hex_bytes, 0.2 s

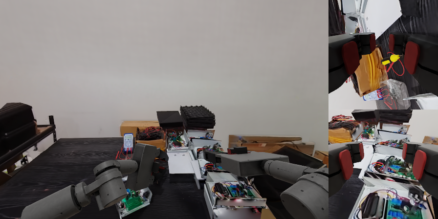R 269 404 656, -15 41 90, 99 0 16, 106. L 11 529 740, 40 51 76, -24 86 -45, 44. Base. Camera 606, 1 28 96, 100 -3 0

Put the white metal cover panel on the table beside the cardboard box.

8008008008008008000007FA82A87580B7F780B8FC800800800
